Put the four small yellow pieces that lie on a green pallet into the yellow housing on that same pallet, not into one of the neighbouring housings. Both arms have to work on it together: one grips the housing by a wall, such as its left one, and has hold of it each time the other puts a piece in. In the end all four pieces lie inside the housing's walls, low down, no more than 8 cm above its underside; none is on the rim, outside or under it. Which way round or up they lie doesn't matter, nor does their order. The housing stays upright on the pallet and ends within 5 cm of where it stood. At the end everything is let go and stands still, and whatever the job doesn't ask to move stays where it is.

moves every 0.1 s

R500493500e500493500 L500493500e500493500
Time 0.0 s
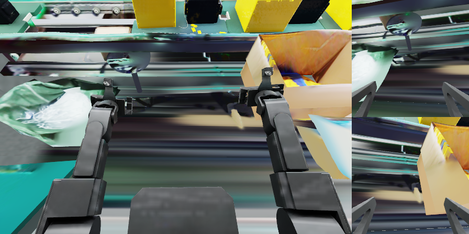C561 R580626351512550586598483496099e582606233 L438635346491558581599515500099e432607230

R501487500e499486500 L501486500e501487500
R501480500e499480500 L501479500e501480500
R500474500e500474500 L501473501e500474500
R500470500e500469500 L501468501e500469500
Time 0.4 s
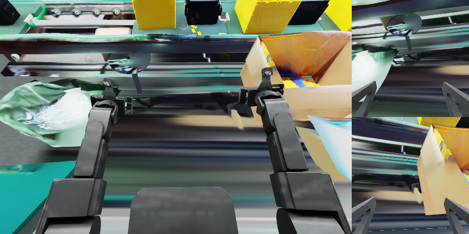C561 R580626351512550586598483496099e582606233 L438635346491558581599515500099e432607230

R500466500e499465500 L501465500e501465500
R500461500e499462500 L502461501e501462500
R500458501e499458500 L503456502e502458500
R501458501e499454500 L502455502e502454500
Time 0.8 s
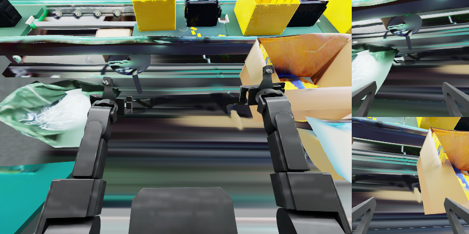C561 R577619350512551585599484496099e580601232 L436628346491559580599515501099e430602230

R502458502e499450500 L502455502e502450500
R504458502e499446500 L501455502e503446500
R503457502e498442500 L501455502e504443499
R503457502e496439499 L502455502e506439499
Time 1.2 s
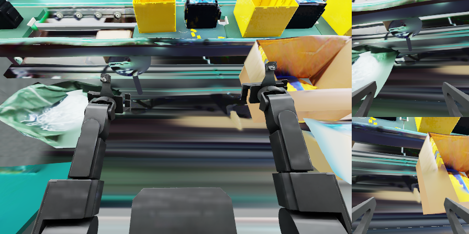C560 R577618354511551585599484497099e583604237 L435627348490559580599515502099e430604232

R502460503e495438499 L502458503e507439499
R502467503e494442498 L503464503e508442499
R502473502e493445498 L502471503e509445499
R503477501e492448497 L502474502e509448499
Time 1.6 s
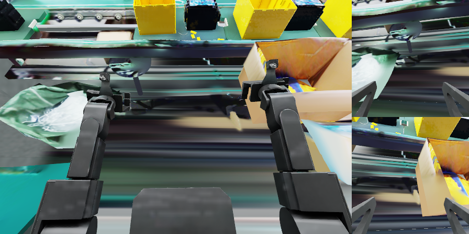C562 R579617351512549586599484496099e584605233 L438627346491558581599515500099e430605230

R503479501e493451497 L501478501e509451499
R502483500e493454497 L501482500e509454499
R502485499e493457497 L500484500e508457499
R501484499e493460497 L500483500e507460499
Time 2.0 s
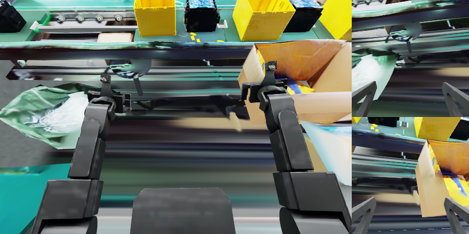C561 R581619352511549586599484497099e587604234 L439629345490558581599515501099e433605229

R502483500e493463498 L500483500e507463499
R501483500e494466498 L501483500e507466499
R499484499e494469498 L500483500e506468499
R497484499e494472498 L499483500e504471499
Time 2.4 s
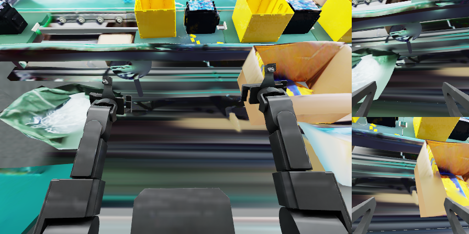C561 R581619355512549586598483497099e586603237 L439630348490558581599515501099e434603232

R498485499e495474498 L499483500e503474499
R499485499e497477498 L500484500e502476500
R500485499e498479499 L500483500e501479500
R499485500e499482499 L500484500e501482500
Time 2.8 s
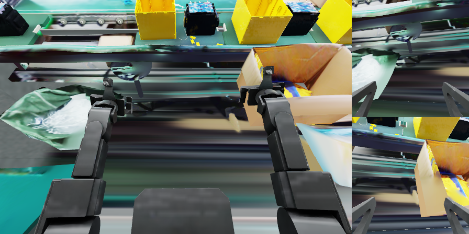C561 R579624355511550586599483497099e584605237 L437634347489558581599515502099e433606231

R500486500e499485499 L500486500e500485500
R499489500e500488499 L500489501e500488500
R500492500 L501492501
R499495500 L501495500
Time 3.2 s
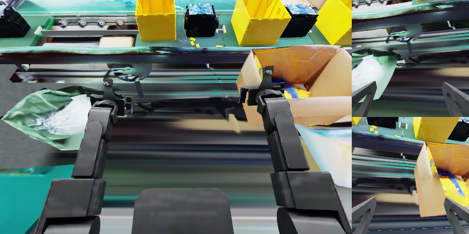C561 R577626349513550586598483495099e579607231 L435636344491558581599515500099e429608228

R499497500 L501497501
R499498500 L501497501
R499498500 L501498501
R499498500 L501498501
L501497501
L500498501
L500498501
Re514494502
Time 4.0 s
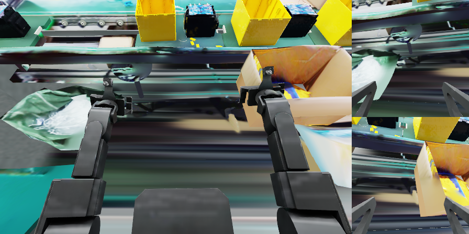C561 R577626349513550586599484494099e581607231 L435636344491558581599515500099e429608228

Re528489505
R501499500500498498500e538484508
R508497500e540482510
R501498501e538480514
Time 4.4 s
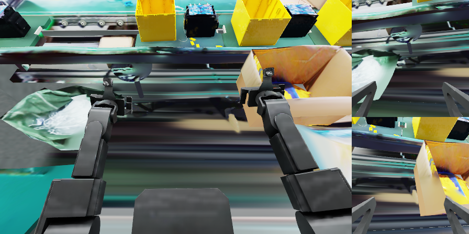C561 R577627348513550586599484495099e591603233 L435636345491558581599515500099e429608228

R497498501e537478517
R501498501e538475519
R504500498e539472520
R503502497e537470521
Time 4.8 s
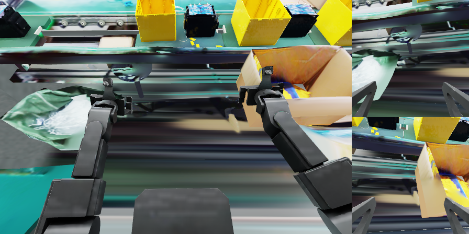C561 R576626350512549586599484495099e601596239 L435636345491558581599515500099e429608228

R502502497e534469523
R503503496e531468525
R505503496e529467526
R506503496e527465528
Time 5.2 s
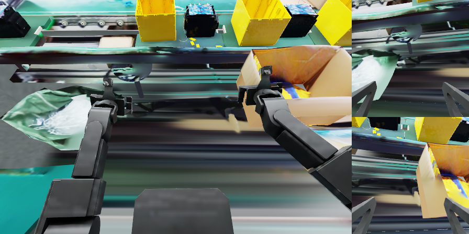C561 R575626350511549587599485496099e610588246 L435636345491558581599515500099e429608228

R506503496
R507503495498501498500
R507505495498502500500
R505504496
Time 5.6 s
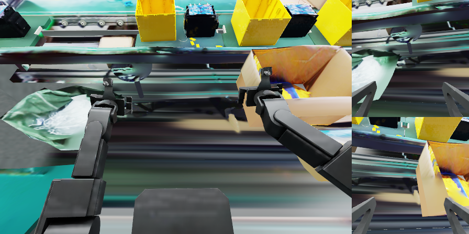C561 R576627349511550586599484496099e613584249 L435636345491558581599515500099e429608228

R506499499
R503498500
hold
hold
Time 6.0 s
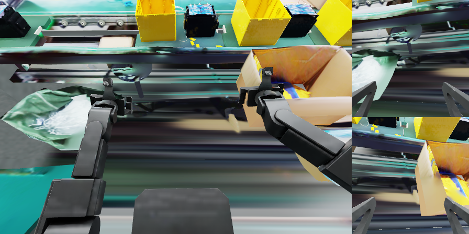C561 R577627349512550586599484496099e614582250 L435636345491558581599515500099e429608228

hold
hold
hold
R497500493497485509500 L505497498498512491500
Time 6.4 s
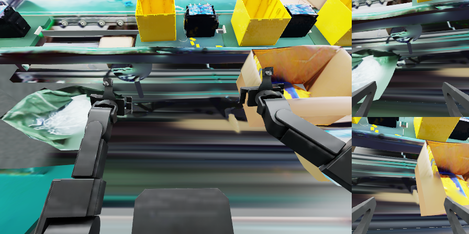C561 R574628348504552585599489503099e616581249 L438636344499558581599510495099e428607228

R495501486494470519500 L509496495495523483500
R518495476496486507500 L493490493496511495500
R523502471495504497500 L493489494497499502500
R488507454494502500500 L526482492499500499500
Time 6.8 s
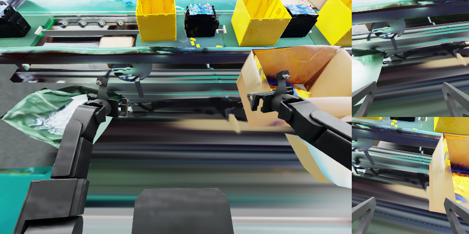C561 R579627339487558581599499516099e626572241 L438634341513564576598501482099e421605227

R477504444494501501500 L536477488499501499500
R483503437493502500500 L538476482498500499500
R488501434492502499500 L538474480497499500500
R485502432491502499500 L544470480498500499500
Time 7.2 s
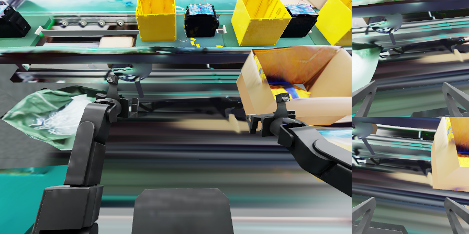C561 R574629314493566574600499510099e628572230 L449628335510570571599501485099e430608225

R483502432492502500500 L545467480498500499500
R483502432492502501500 L542470479498500499500
R486503431491503501500 L540471481499500498500
R487502437491503501500 L535475482498500499500
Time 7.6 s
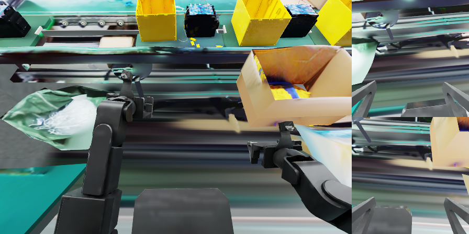C561 R570631288498575566600499503099e629572220 L463619327507575566599502488099e440610224

R487502441492503501500 L532477484498500499500
R489500450494502501500 L528479486499500498500
R488502454493502502500 L525481487499500498500e509500501
R491501464495502501500 L520485488e503499502
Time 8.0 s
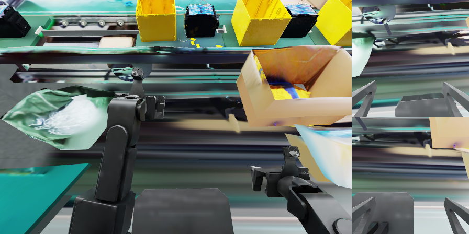C561 R568632269502581559600499499099e629572212 L472614322507577563599500489099e447611224

R491501470496502502500 L518486491500502500500
R492501478497501502500 L512488493
R492501484498501501500 L512489495
R494499492 L508490497e498499503
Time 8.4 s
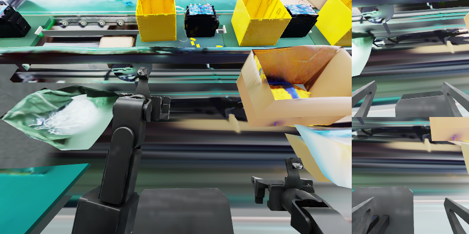C561 R568632262503583556600498498099e629572209 L476612320506578562599501489099e448611225

R492501494 L505493497e496499502
R493500496 L504493499
R493500496 L501494499
R493500497 L501494499
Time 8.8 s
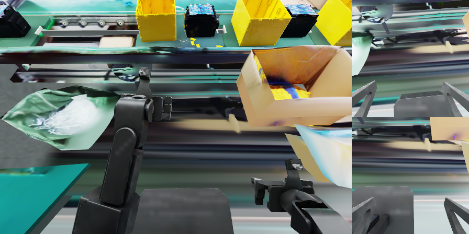C561 R568632262503583556600498498099e628572209 L477612320507578562599500489099e448611225

R493501497 L501494499
R495500498 L502495499
R498500499 L502497499
R499499499 L501498500
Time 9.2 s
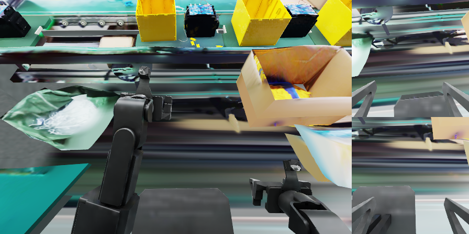C561 R566633261502583556600500497099e627573209 L477611320507578563599500488099e447611225

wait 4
B505500500
B510500501
B515500502
B518500502
B520500502
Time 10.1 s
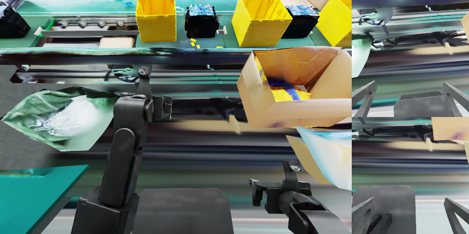C561 R569633264501583556600500499099e631573213 L479611322506578563599500490099e451611227

B520500502
B520499502
B521499502
B521499503
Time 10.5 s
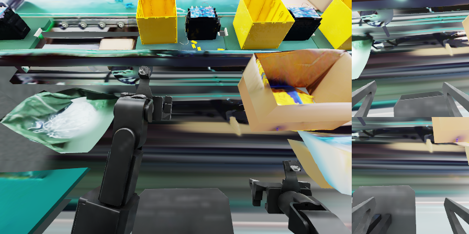C561 R567633265501583556600500499099e630573213 L477611322506578563599500490099e449612227

B521499503
B521499502
B520499502
B520499502
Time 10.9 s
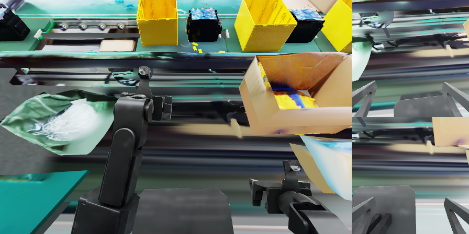C561 R569632265501583556600500498099e631572213 L479610323507578563599500489099e450610228

B520499502
B520499502
B520499502
B520499502
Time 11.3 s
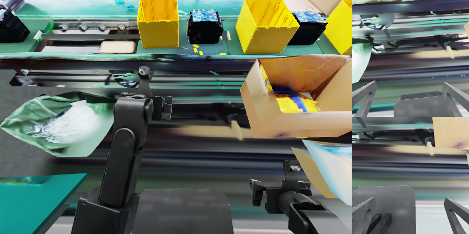C561 R568630265501583556600500498099e630570214 L479608323507578563599500490099e450609228

B521500503
B521500503
B521500503
B521500502
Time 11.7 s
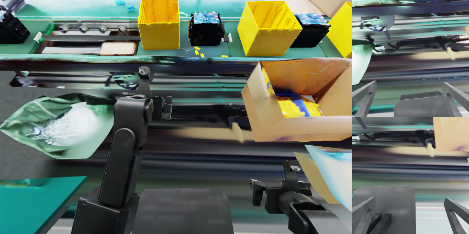C561 R568631267501583556600500498099e630571215 L478609325507578563599500489099e449609230

B520500502
B520500502
B520500502
B520500502
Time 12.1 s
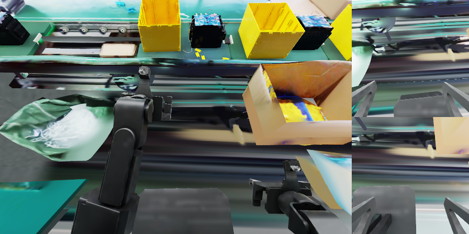C561 R575633266501583556600500499099e637573214 L485611323506578563599500490099e457611228

B520500502
B521500502
B521500503
B521500503
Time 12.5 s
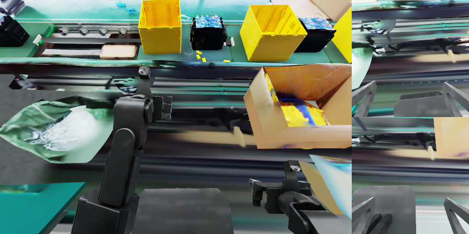C561 R568628265501583556600500499099e630568214 L477606322506577563600500491099e450606226

B521500502
B520500502
B520500502
B520501502
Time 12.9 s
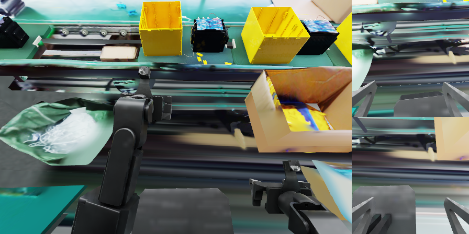C561 R568630263501583556600500498099e629571211 L478608321507578563599500489099e449609226

B520501502
B520501503
B521501503
B521501502
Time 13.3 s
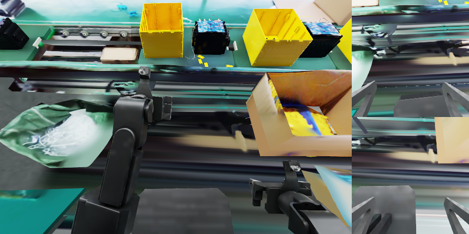C561 R567632266501583556600500498099e628572214 L477610323507578563599500490099e448610228

B521501502
B521501502
B520501502
B520501503
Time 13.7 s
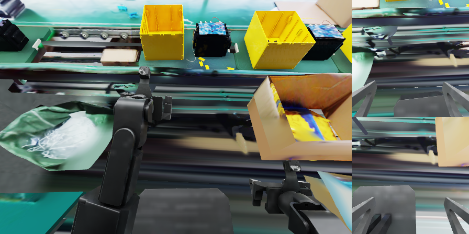C561 R570631269500583556600500500099e633571218 L479609325505577563600500491099e453609229

B520501503
B520501502
B521501502
B521501502
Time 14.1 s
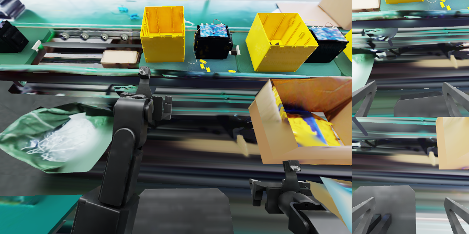C561 R568630266502583556600500497099e629571214 L479609325507577563599500488099e449609230

B521501502
B521501502
B520500502
B520500503
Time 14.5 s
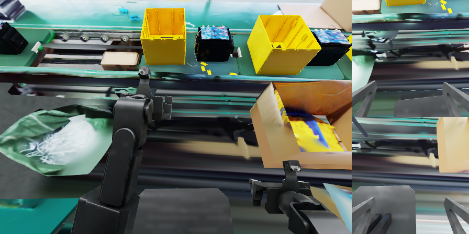C561 R571633266502583556600500497099e632574213 L481611325507577563599500488099e452612230

B520501503
B520501502
B520501502
B521501502
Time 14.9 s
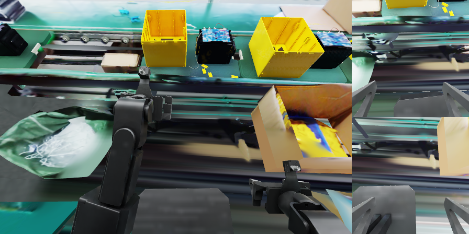C561 R569631266501583556600500498099e631571214 L479609323507577563599500490099e451609228

B521501503
B521501503
B521501502
B520501502
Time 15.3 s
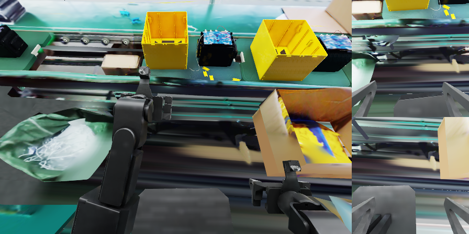C561 R569630264501583556600500498099e630571212 L479608322507577563599500490099e450609227

B520501502
B520501502
B520501502
B521501503
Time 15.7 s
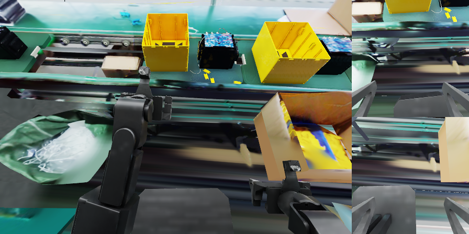C561 R569631266501583556600500498099e631571214 L479609323507577563599500490099e451609228

B521501503
B521501502
B521500502
B520500502
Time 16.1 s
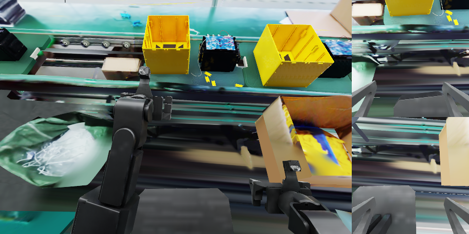C561 R568630267501583556600500498099e629571215 L478608325507577563599500489099e449609230

B520501503
B520501502
B520501502
B521501503
